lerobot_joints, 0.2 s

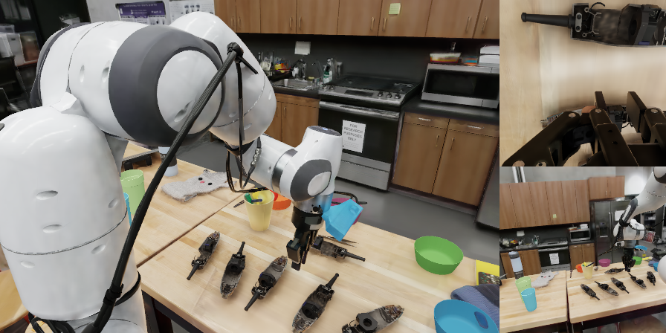R joints -37 3 29 -136 6 133 -101, 470 -56 106, -8 10 -99, -100 4 9, 27. Camera -125 -305 676, 76 48 -43, 52 -85 -4
{"j1.pos": -37.5, "j2.pos": 2.6, "j3.pos": 28.6, "j4.pos": -136.2, "j5.pos": 6.1, "j6.pos": 133.4, "j7.pos": -100.8, "grip.pos": 31}

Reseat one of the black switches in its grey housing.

{"j1.pos": -37.6, "j2.pos": -3.6, "j3.pos": 27.9, "j4.pos": -144.4, "j5.pos": -0.7, "j6.pos": 140.1, "j7.pos": -94.3, "grip.pos": 30}
